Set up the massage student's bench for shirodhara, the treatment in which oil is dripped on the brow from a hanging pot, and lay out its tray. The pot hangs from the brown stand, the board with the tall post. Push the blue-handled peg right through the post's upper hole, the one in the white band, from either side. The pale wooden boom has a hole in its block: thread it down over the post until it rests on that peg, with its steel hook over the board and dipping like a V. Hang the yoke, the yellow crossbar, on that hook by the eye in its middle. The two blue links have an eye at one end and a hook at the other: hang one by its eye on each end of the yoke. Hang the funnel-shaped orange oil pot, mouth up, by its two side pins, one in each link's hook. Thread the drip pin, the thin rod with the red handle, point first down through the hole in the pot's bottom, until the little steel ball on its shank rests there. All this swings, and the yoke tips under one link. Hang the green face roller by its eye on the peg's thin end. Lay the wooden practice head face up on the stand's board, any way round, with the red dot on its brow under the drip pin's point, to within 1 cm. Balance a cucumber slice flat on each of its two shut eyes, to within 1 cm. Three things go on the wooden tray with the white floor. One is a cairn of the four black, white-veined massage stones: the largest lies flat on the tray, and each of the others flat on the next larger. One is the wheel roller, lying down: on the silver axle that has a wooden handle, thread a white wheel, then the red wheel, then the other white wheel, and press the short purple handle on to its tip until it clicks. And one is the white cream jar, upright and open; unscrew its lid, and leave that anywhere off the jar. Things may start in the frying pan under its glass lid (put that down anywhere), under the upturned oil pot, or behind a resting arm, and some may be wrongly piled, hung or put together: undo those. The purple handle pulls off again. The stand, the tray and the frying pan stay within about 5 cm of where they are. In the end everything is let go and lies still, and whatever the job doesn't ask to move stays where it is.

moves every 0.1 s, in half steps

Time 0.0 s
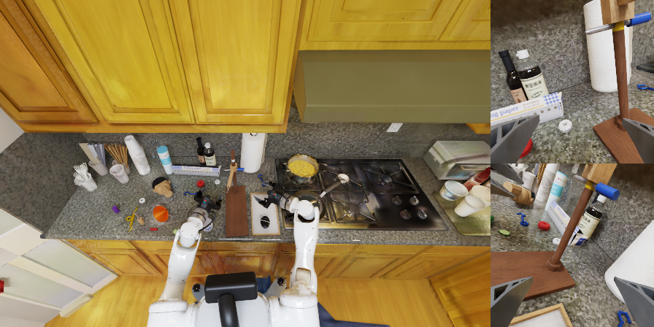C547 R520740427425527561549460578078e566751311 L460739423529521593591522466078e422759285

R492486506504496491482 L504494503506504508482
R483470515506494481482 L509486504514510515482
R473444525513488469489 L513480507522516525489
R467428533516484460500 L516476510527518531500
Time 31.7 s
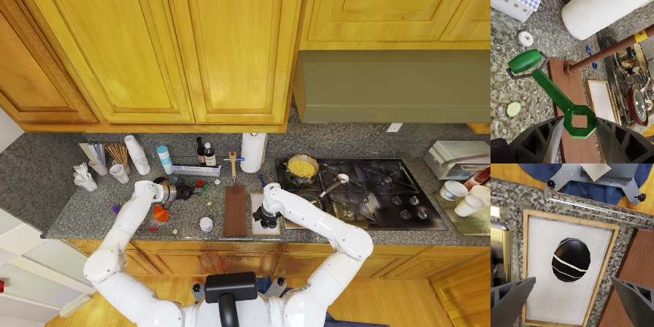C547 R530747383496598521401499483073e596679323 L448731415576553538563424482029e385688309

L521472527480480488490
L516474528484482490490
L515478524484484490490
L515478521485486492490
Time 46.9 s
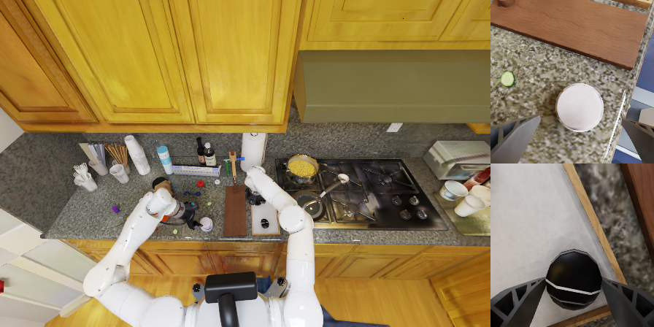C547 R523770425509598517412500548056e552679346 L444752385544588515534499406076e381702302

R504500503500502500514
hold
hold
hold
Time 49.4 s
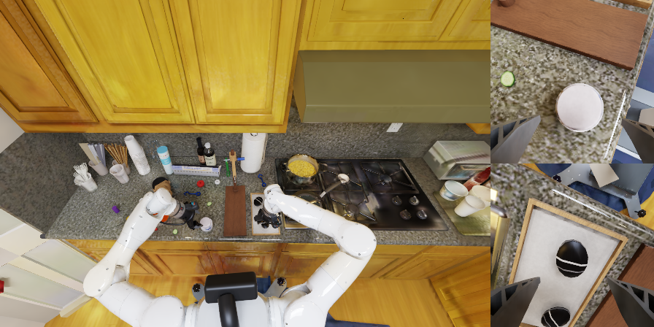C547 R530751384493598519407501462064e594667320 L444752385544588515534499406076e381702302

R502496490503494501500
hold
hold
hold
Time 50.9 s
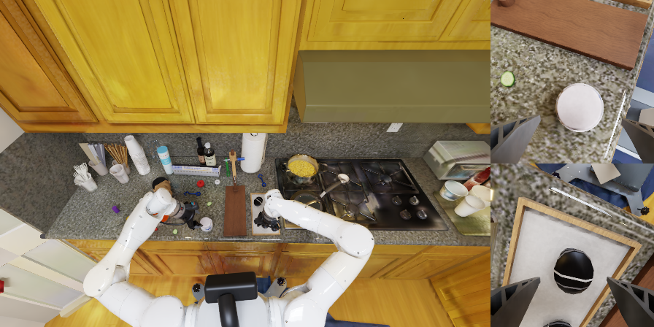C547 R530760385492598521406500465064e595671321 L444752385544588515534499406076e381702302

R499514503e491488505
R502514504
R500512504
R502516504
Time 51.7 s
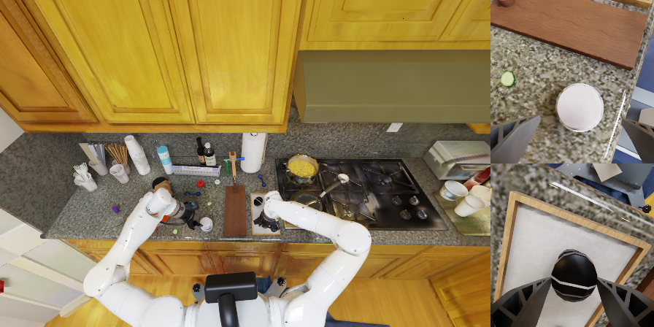C547 R530764386492597522406500465042e594671323 L444752385544588515534499406076e381702302

R501504497499500498460e494492501
R501504497499500498460
R501504497497500499460
R501504497
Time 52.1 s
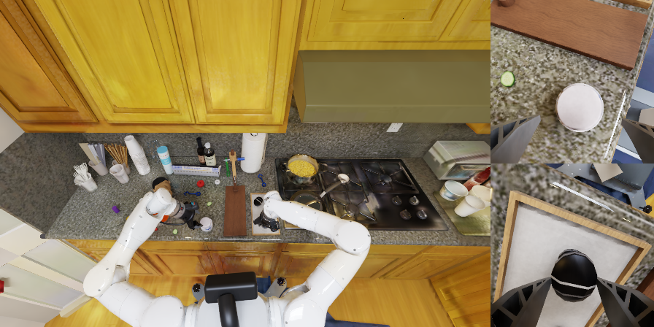C547 R530764387493597521406501465042e593669323 L444752385544588515534499406076e381702302

R501504497
R501504497
R501504497
R501504497
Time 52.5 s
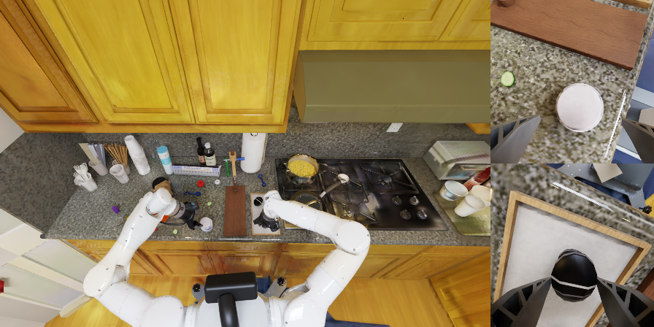C547 R530764387493598521406501465042e593669323 L444752385544588515534499406076e381702302

R501504497
R501502497
R501502497
R501482497
R501462497
R498446519503506501490
R495442539504514500490
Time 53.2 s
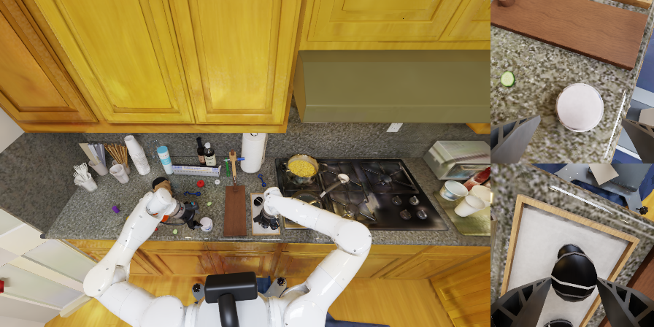C547 R529758387493598519405500468042e591666323 L444752385544588515534499406076e381702302

R488468573504528498490
R482496601504540498490
R483516608501544497490
R482522604499544498490
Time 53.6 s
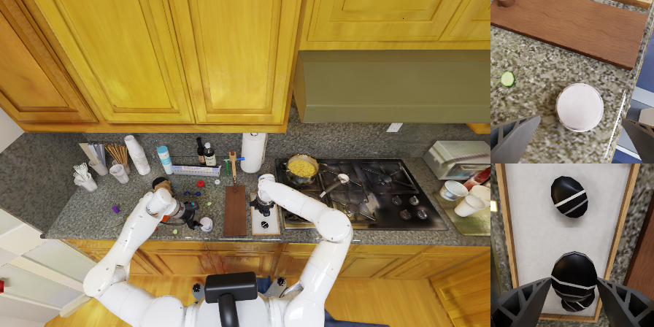C547 R527756403498598522400500492042e579663331 L444752385544588515534499406076e381702302

R482520592499538498490
R483518581499532498490
R486514565500526500490
R489512553500522500490e446538530
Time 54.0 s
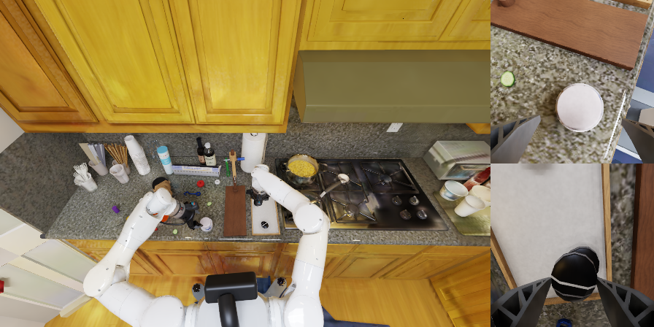C547 R524759421504598521402500518042e562669341 L444752385544588515534499406076e381702302

R491510536500516500490
R490508525500512500490
R495504512500506500490
R496498505
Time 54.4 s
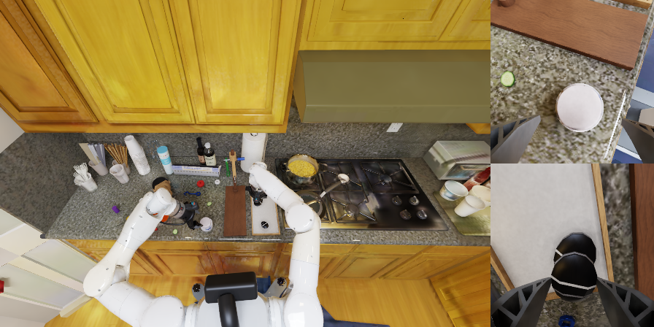C547 R523761426506598521403500524042e557673343 L444752385544588515534499406076e381702302

R498498501
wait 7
R501506502
R500514500
R498518501
R497514499
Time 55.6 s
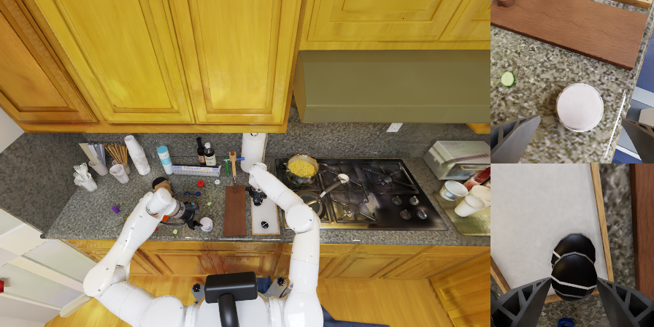C547 R523762426505598521403500525042e557674344 L444752385544588515534499406076e381702302

R499514498
R500514500
R500512500
R499510498
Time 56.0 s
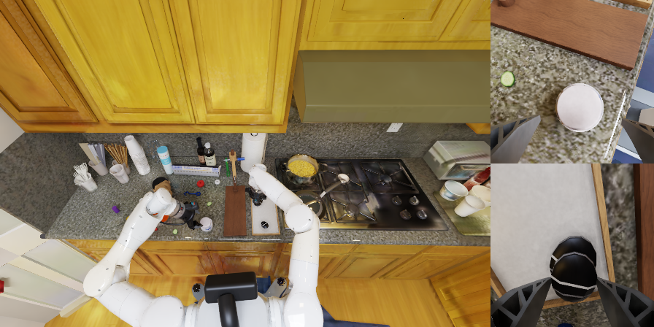C547 R523764426505598521403500525042e557675344 L444752385544588515534499406076e381702302

R500510500
R500508500499498498518
R499504498499498498518
R499502498500500500515
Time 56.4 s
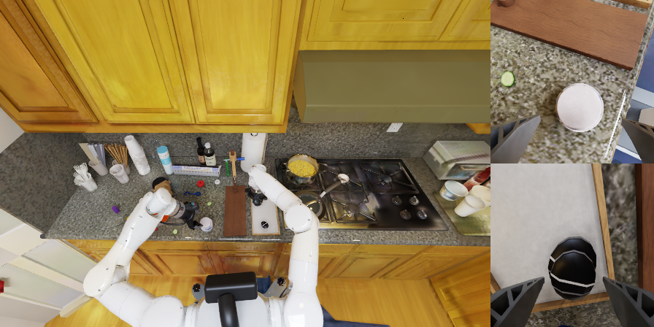C547 R523765426505598521403500524056e556676344 L444752385544588515534499406076e381702302

hold
hold
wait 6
R500478496
R498458492
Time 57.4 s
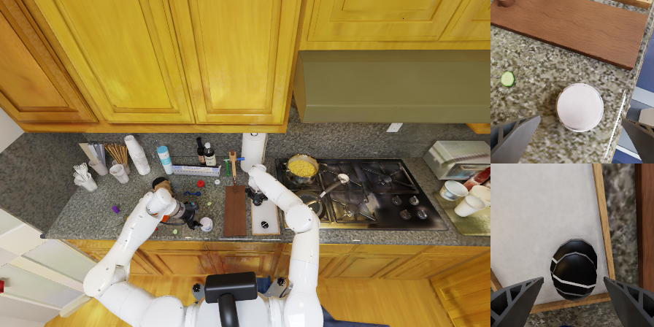C547 R523763425506598521403501525058e557674344 L444752385544588515534499406076e381702302

R497444486502502499500
R495442478502504499500
R502458443500518500500
R509474412501532502500
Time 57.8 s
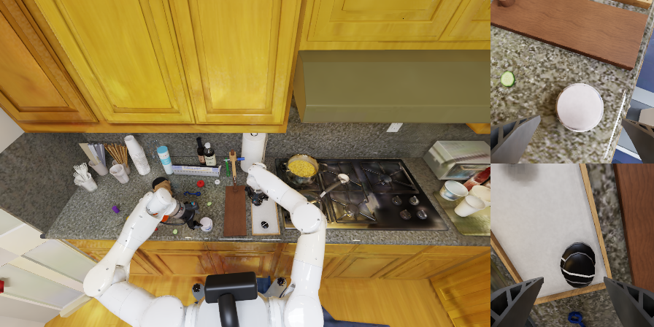C547 R523755417508597521406500535058e562667340 L444752385544588515534499406076e381702302

R513490390498536501500
R517494385498538501500
R516498395498536501500
R512500406500532500500
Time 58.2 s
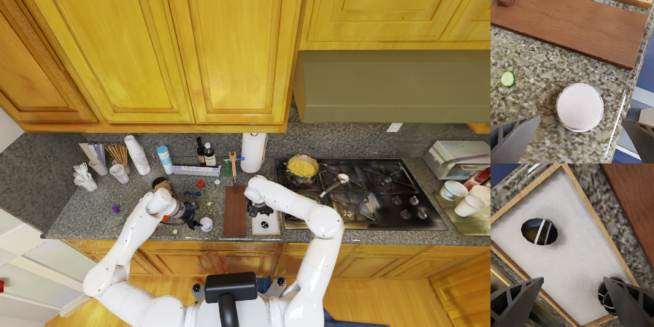C547 R526754396513598518420500560058e573661333 L444752385544588515534499406076e381702302

R509500426500524500500
R508500437498518501500
R508498458498514501500
R504500469500510500500
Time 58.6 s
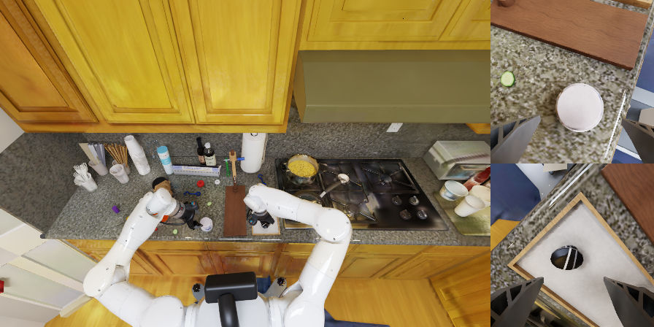C547 R527754385515598516428499569058e577658330 L444752385544588515534499406076e381702302

R502500483e495484491
R500500491e493486495
hold
hold
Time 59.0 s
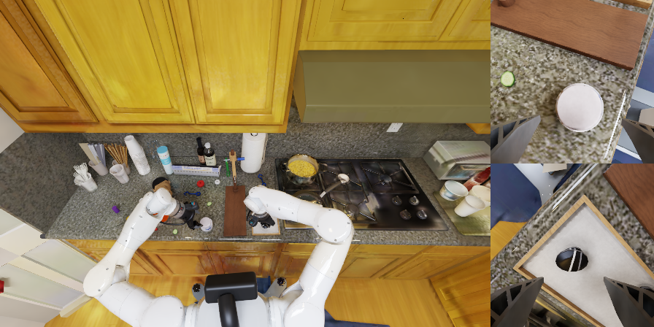C547 R528754384515597516429499571058e577657329 L444752385544588515534499406076e381702302

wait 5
R504520503498498501500
R506538504498496501500
R508534503
R507530501
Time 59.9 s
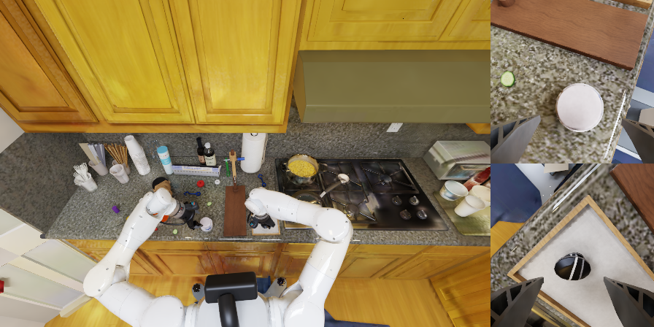C547 R528760384515598516428500569058e577659330 L444752385544588515534499406076e381702302

R506528504
R508530503499498498500
R505518502
R504514503
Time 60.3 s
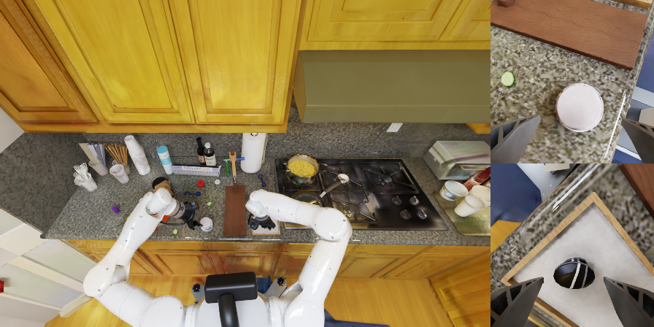C547 R529764385515598515427500568058e577660331 L444752385544588515534499406076e381702302

R503514505
R502518504
R502516504
R505514504
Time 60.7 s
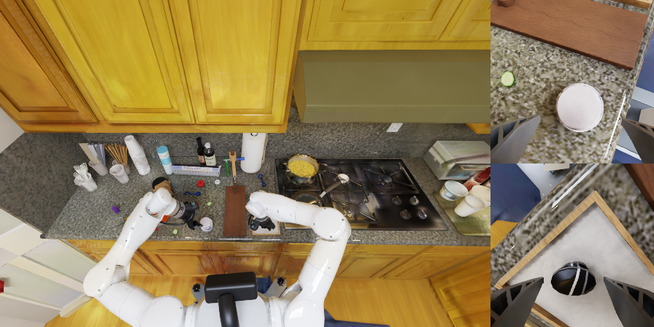C547 R529767385515598515427500568058e576661332 L444752385544588515534499406076e381702302

R505514504
R504510503500502500460
R502506504500502500460
R502502504500500500460
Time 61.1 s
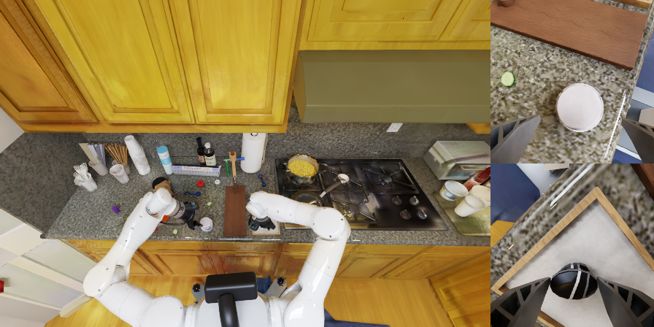C547 R529768385515598515427500569044e576662332 L444752385544588515534499406076e381702302

R501502502500500500460
R501502502500500500460
R501502502500500500460
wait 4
R500480500
R500460500
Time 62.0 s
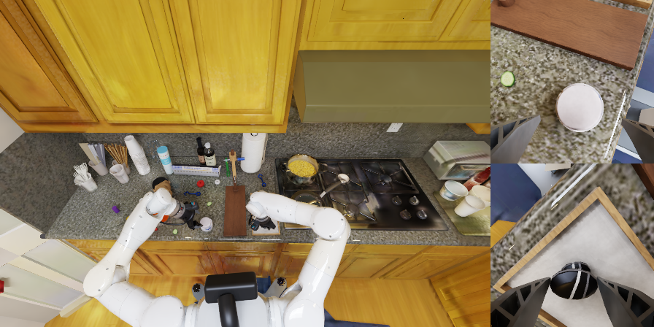C547 R530767385515598515427501568044e576662332 L444752385544588515534499406076e381702302

R497444515503496501490
R495440530503492501490
R492458567501480502490
R483476599501468502490
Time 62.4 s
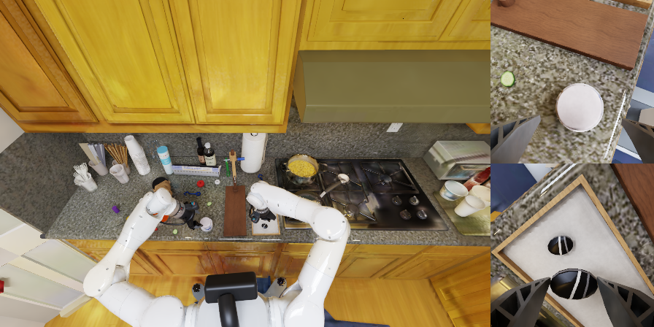C547 R528757394512598516419500558044e574660332 L444752385544588515534499406076e381702302

R484494609502466499490
R480500605502464499490
R482502592502468499490
R484502582500474500490
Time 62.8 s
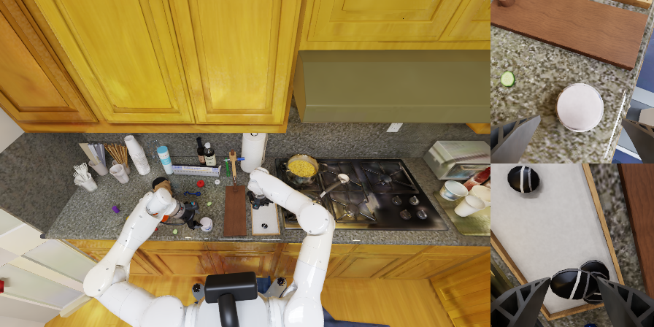C547 R525756412509598519408501539044e566664338 L444752385544588515534499406076e381702302

R486502565500480500490
R488502556502484499490
R491502539500488500490
R494500528501492502490
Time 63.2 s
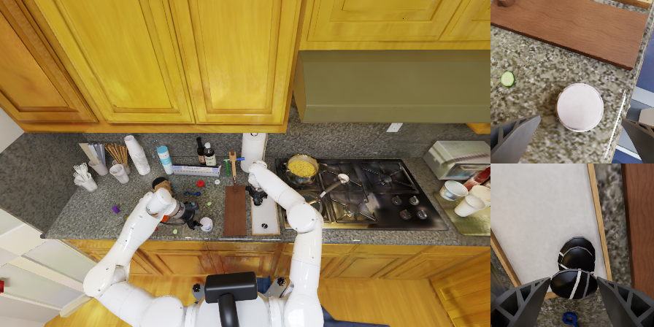C547 R523757423506598520403501525044e558669342 L444752385544588515534499406076e381702302

R497500515
R498498505
hold
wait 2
R498506501
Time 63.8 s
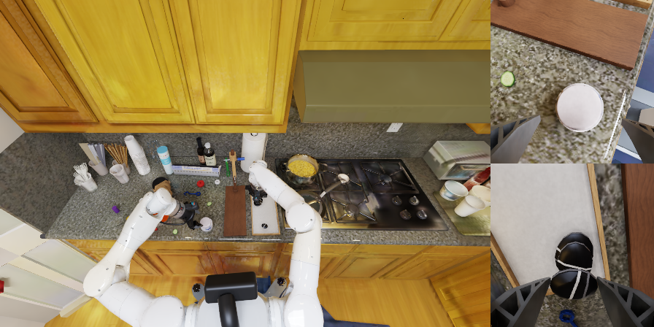C547 R523757425505598521403500524044e557670343 L444752385544588515534499406076e381702302

R498514501
R498518501
R500514500
R500512500
